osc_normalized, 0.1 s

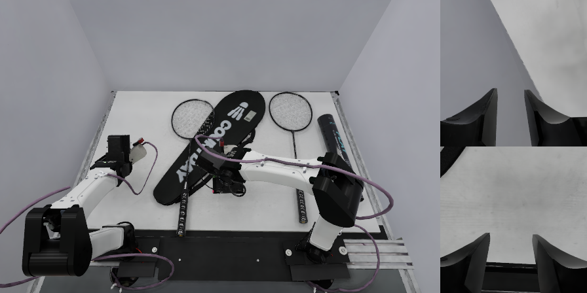R 185 -19 83, 37 3 -93, 7 -100 -1, 46. L 264 425 109, 53 55 -65, -45 -46 -76, 32. Camera -163 -7 854, 57 1 -82, 1 -100 -1

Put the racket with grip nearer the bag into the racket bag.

[-0.016, 0.091, 0.005, -0.001, -0.004, 0.005, -0.07, 0.000, 0.000, 0.000, 0.000, 0.000, 0.000, 0.24]
